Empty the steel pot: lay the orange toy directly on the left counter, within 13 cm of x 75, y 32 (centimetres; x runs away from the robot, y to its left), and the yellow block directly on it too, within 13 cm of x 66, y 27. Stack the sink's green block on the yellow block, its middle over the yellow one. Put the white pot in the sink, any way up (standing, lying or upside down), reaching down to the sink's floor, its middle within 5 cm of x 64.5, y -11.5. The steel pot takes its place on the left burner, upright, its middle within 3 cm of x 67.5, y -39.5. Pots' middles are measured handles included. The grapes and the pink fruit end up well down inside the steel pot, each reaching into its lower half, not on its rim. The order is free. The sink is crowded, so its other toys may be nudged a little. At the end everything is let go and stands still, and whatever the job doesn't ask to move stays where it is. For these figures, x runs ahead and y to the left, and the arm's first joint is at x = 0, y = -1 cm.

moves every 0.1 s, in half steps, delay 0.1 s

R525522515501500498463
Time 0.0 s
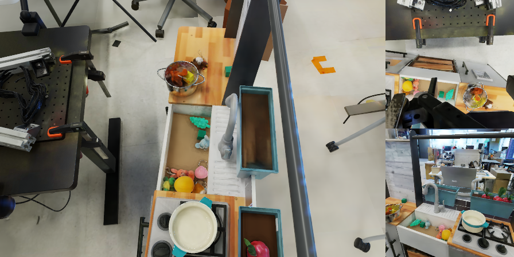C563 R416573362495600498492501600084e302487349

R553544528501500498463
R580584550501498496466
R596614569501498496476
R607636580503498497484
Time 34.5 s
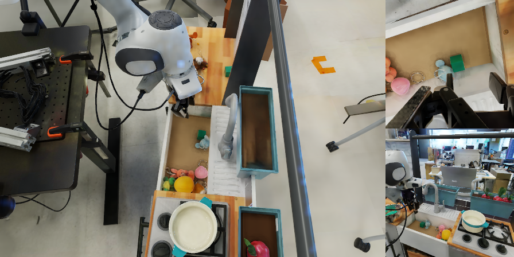C563 R494688356512599493535502593048e404540360

R538596487496488493500
R538556498498490491500
R537524499498492491500
R535510499498492493500
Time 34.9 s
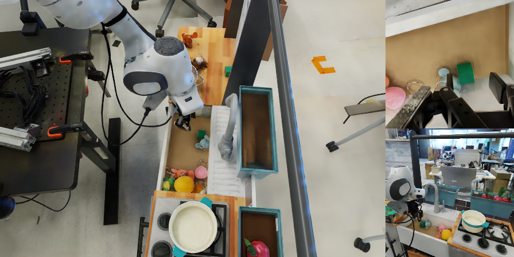C563 R495699354513599492533503594048e407551359

R530508497498494493500
R526510496497494495500
R519514497499494496500
R513514497
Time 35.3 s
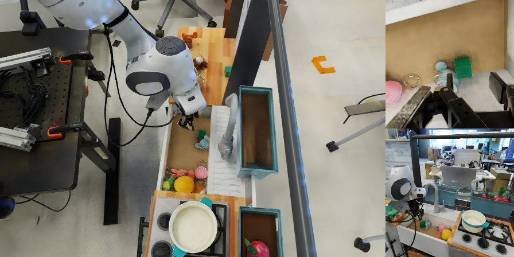C563 R498698354515598492531503595048e408553359

R508510500
R504504499
hold
R500496500
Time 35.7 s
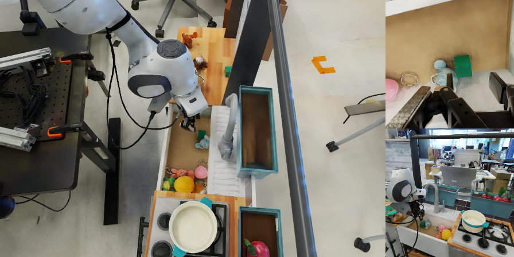C563 R500700354517598492530503595048e408555359

R498496499
R496496499
R496496501
R496496501
R496496501
R496496501
R496496501
R508518500500504500500
R521540499499504498500
R521556497499506498500
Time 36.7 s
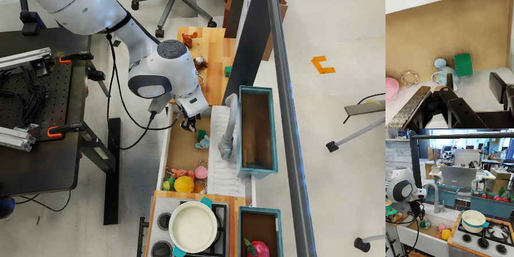C563 R500700354517598492530503595048e408557359

R522570495499506498500
R518570494499506498500
R518566494
R519558497
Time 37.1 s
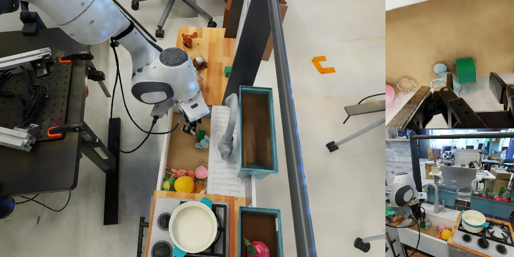C563 R501708353517598491530503595048e408563358

R519550497
R519544497
R517540498
R513538499
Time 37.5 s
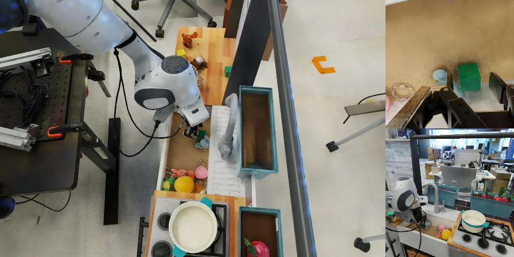C563 R502714353518598491530503595048e408570358

R509536498
R504528499
R502520501
R502514501
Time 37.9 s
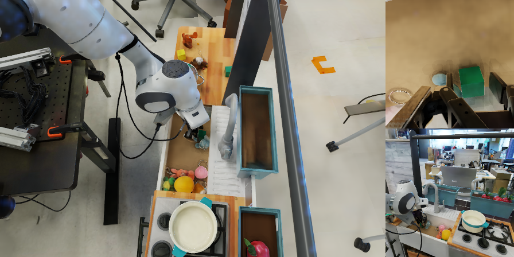C563 R502717352518598491530503595048e408573358

R504512501
R504510501
R504510501
R504512501
R502510501
R501510502499502502460
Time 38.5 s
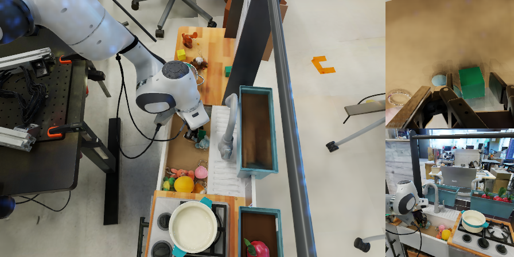C563 R503718352519598491532502595048e408574358

R499506502499502502460
R499502502499500502460
R499498502499500502465
R498498501499500502470
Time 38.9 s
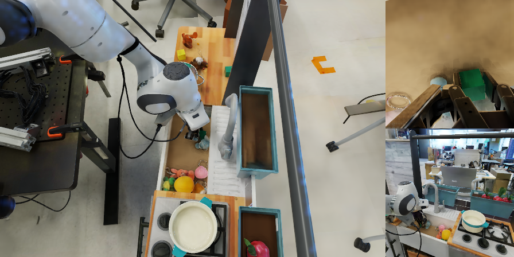C563 R503718352518598491533502594031e408576358

R498498501499500502470
R498498499500500500470
hold
hold
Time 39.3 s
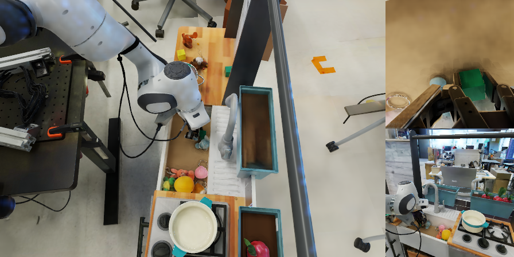C563 R503718352518598491533503594031e408574358

hold
R479468503
R459436508
R447394513
R438360517
R430338521
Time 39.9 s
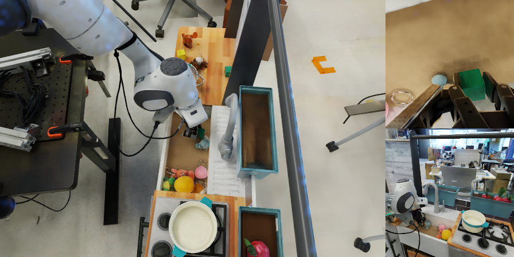C563 R501711353519598491533502594031e408565359

R422328521
R415324523
R409324524
R406330558500492500490
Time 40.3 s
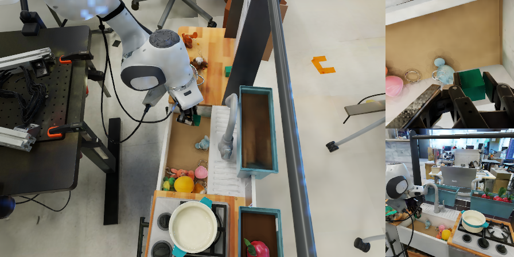C563 R496688356518598491533503594031e404543363

R406336589501484496490
R417366635502474494490
R428392663502466492490
R450436681501464490490
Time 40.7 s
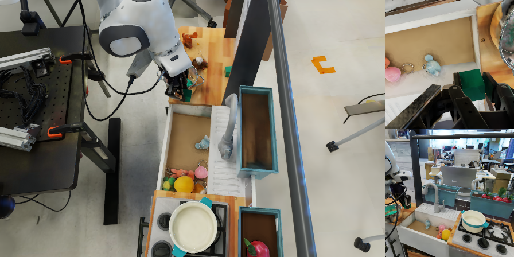C563 R488669374520598493524502597031e396525370

R472468685501462488490
R489504683500458485490
R500528680500456484490
R512554675500454484490
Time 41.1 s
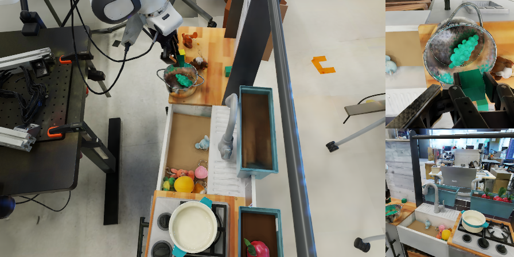C563 R483665403525597498505500600031e391523381

R521572673500454484490
R518574643502460484490
R514566613502466486490
R513544568501476488490
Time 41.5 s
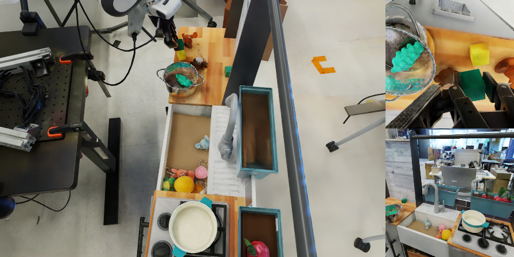C563 R482675426530595503488500599031e392532390

R515522537500484492490
R516504517502488492490
R516496508502490494490
R513494507502490494490
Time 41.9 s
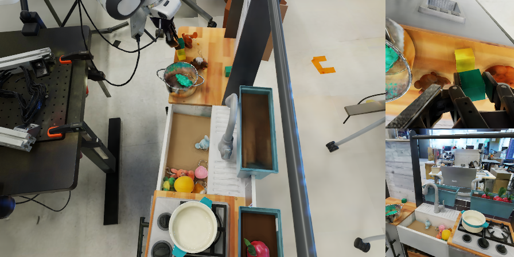C563 R483678429531595504485500599031e392536393

R509496506502490494490
R507498504501492496490
R503502503
hold
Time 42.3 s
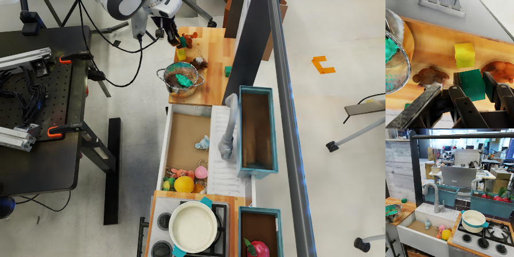C563 R484678429533594505481501598031e393537393

R498502506
R498500506
hold
hold
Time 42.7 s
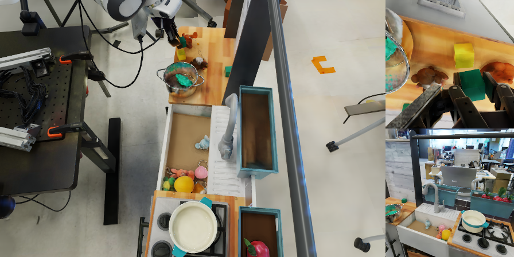C563 R484678430533594506481500598031e393537392

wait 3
R501512498
R503522497501500498490
R499530496
R497532495503500497490
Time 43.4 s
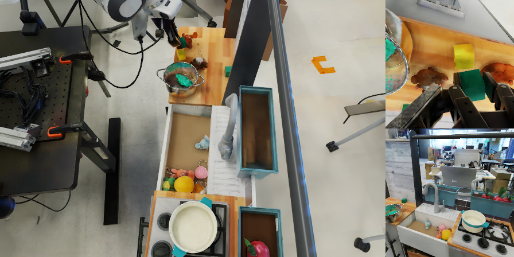C563 R484680430533594506481500598031e393538392

R497530495
R499524498
R501518498
R500514500
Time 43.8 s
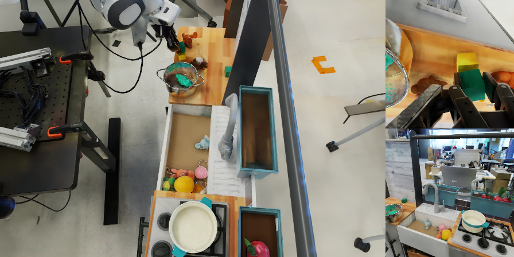C563 R483684429534594507480500598031e394541393

R500508500
R498506499
hold
hold
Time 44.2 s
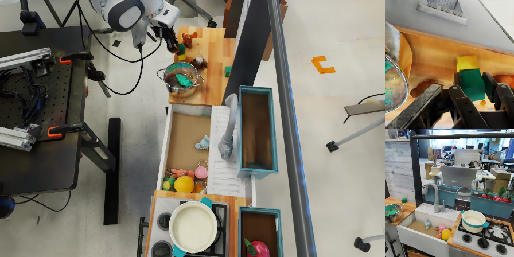C563 R483685429534594507480500598031e395542393

hold
hold
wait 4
R498500499500502500516
R498498499500502500516
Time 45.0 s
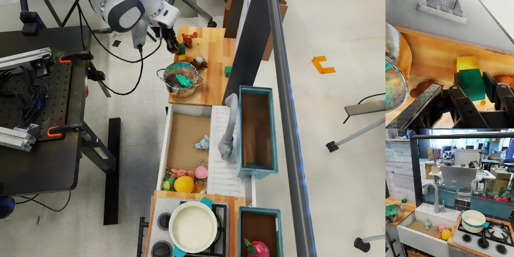C563 R483685429535594508480499598031e395542393

R498498499500502500516
R498498499500502500509
hold
hold
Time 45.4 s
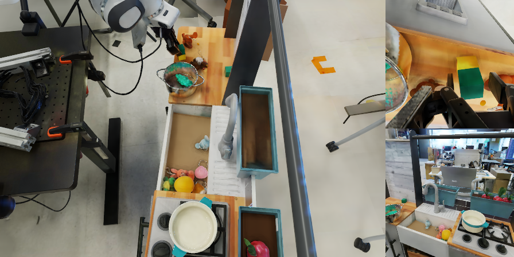C563 R483685429535593508481499598047e395542393

hold
hold
hold
hold
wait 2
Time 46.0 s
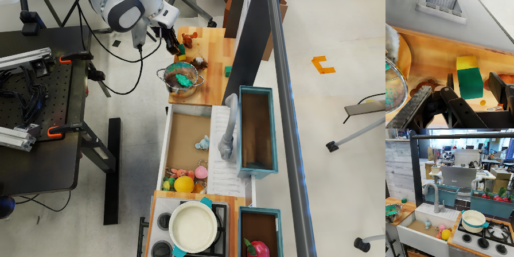C563 R483685429535593508481499598047e395542393

hold
hold
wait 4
R481470493
R462442488
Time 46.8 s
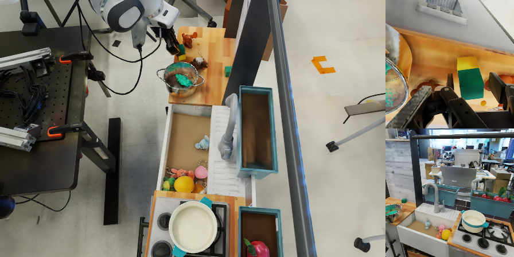C563 R483685429535593507481499598047e394540393

R451404464498500499523
R444372446498502501523
R461380403489510503520
R474400369482518506512
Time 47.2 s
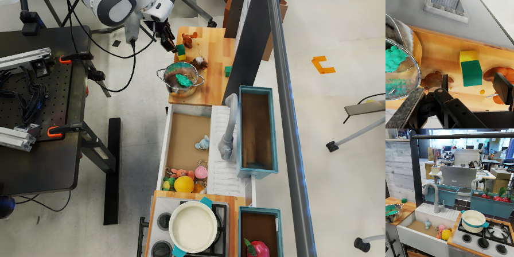C563 R479672423537593506482501598067e390531392

R494440341476522506500
R507474332475524508500
R516502330475522508500
R520518331477522508500
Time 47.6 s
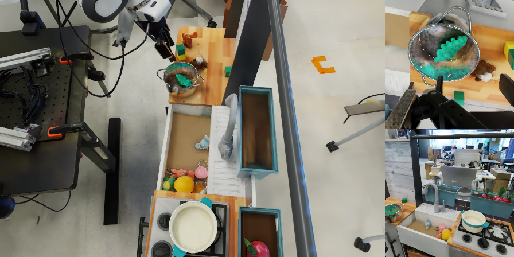C563 R481664397536593491494512599070e386522390

R525528333478522507500
R531540334478522507500
R537552336478522507500
R545560336478520507500
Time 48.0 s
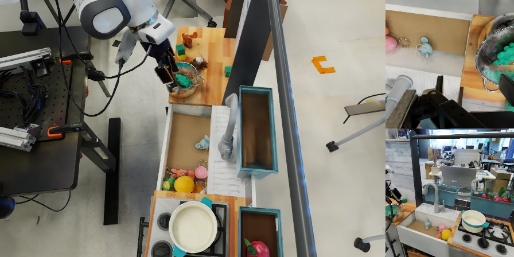C563 R484667370533591476505523597070e389525388

R557570339478520505500
R565576339476520504500
R567592346476520504500
R567606354476520504500
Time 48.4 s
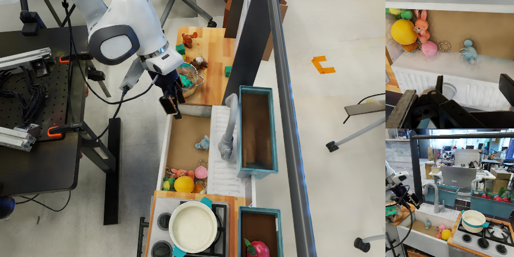C563 R489674344529588463516534593070e396536385

R567628371484514504500
R566644383491506504500
R550638412495502503500
R531626438
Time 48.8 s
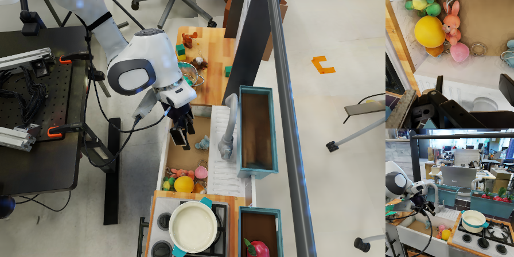C563 R496689325525585454521541589070e403552380

R522592473
R519560497
R520536509
R518524511
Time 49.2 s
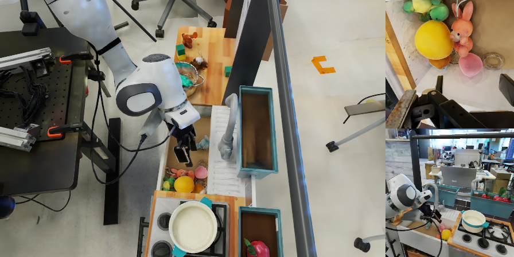C563 R497697320525585453521542588070e405562376

R513520507
R507522504
R502522501
R501518498
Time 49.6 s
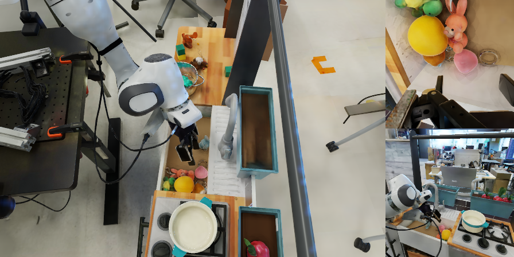C563 R498699322526585455521541589070e406564375

R501510498
hold
hold
R498498501
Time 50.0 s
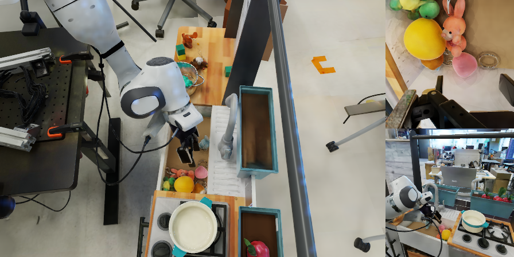C563 R499700321525586455521540589070e406565374

R498498501
R496498501
R496498501
R496498501
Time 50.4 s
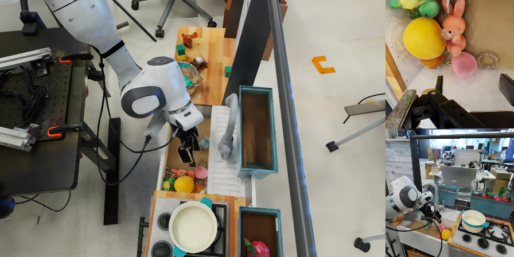C563 R499700321525586455521541589070e406565373

R496498501
R496498501
R496498501
R502500492511490499500
R507504483520480495500
R518516472525476492500
R523524460525478492500
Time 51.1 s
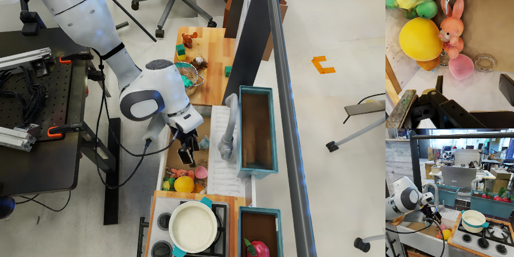C563 R499703321527588462514536592070e407565367

R531534463517484492500
R538544475510490492500
R538550487504494493500
R534560497502496492500
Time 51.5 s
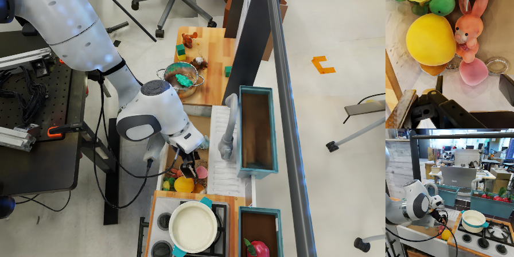C563 R501707314530590470510529595070e409568355

R527560499502496494500
R522556493
R520548489
R518540488
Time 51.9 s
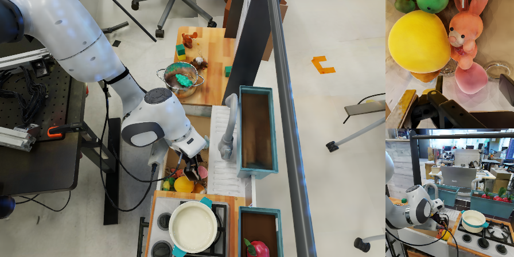C563 R503714314532590471509528596070e408575352

R513530491
R507522496
R504516499
R504512499
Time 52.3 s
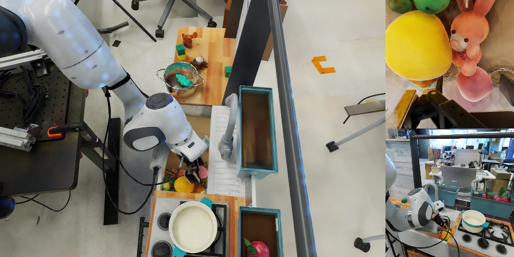C563 R504716313532590471509528596070e407578351

R504510499
R502510499
R502512499
R502512499
R502508499500500500460
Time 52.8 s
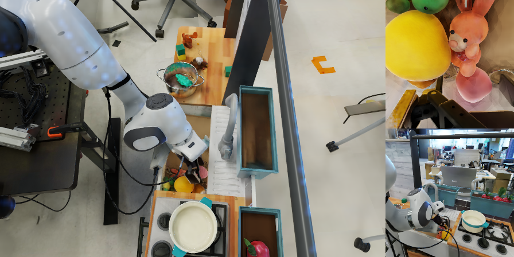C563 R504717313532590471509528596070e407579351

R502506499500500500460
R501502498500500500460
R499500498500500500460
R496502499500500500460
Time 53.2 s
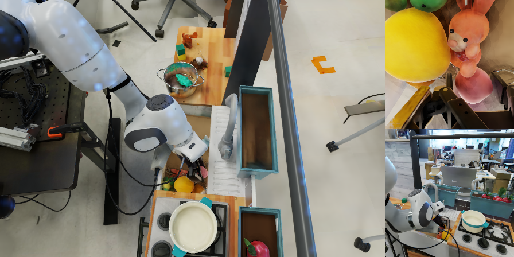C563 R505717313533590471509528596040e407580350

R496502499500500500461
R496502499500500500467
R498500499500500500467
R480478511500500500467
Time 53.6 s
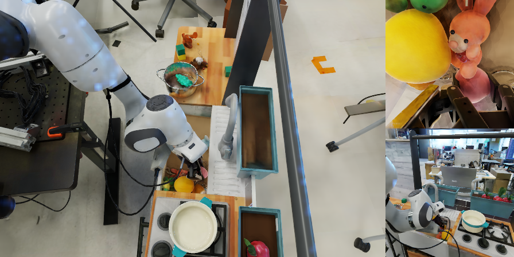C563 R505717313533590471509528596034e407579351

R465454524
R457426536
R452400547
R443362566
R433336582
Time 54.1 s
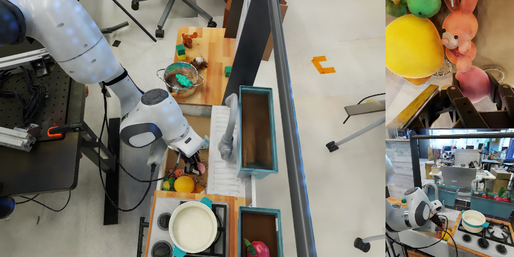C563 R502711318534590472507527596034e408570355

R417326604502486509490
R402328621506470518490
R390342634508454523490
R384354641510446525490
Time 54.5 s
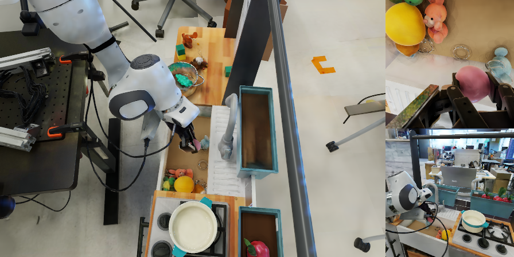C563 R496691335533591477493527596034e406548362

R390372651511440530490
R400388660512438532490
R424410662512434532490
R443428661510432532490
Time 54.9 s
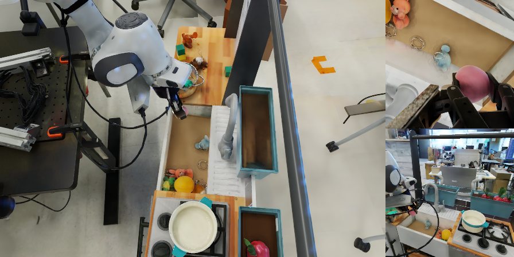C563 R486677361524597492460518590034e401530359

R466452644509436527490
R484474630508440525490
R495502604505450520490
R503524583506458518490
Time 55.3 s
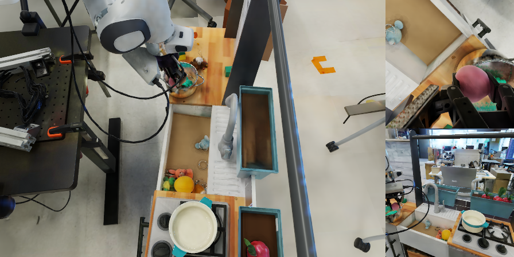C563 R482671383512599503432506573034e399525354

R504550557503474511490
R504566540502486507490
R500570523501494504490
R496566514
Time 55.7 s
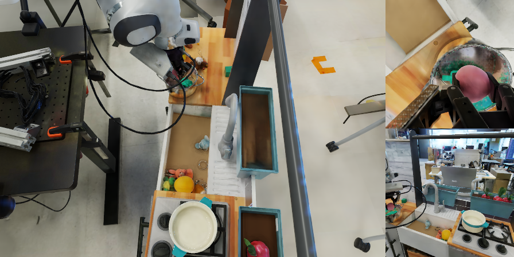C563 R483677389507600506425502566034e402531353

R497554512
R499544510
R499534510
R498530508
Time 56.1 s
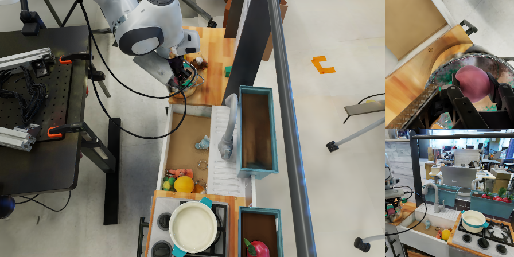C563 R482684390505600506424500565034e404537353

R496520507
R494514507
R496508507
R497504505497498495490
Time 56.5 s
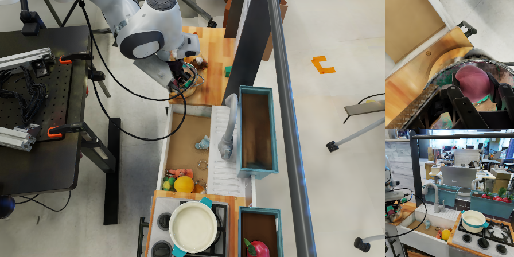C563 R481687390504600506424499565034e405539353

R498502506497498495514
R498502506497498495514
R498502506497498495514
R498502506497498495508
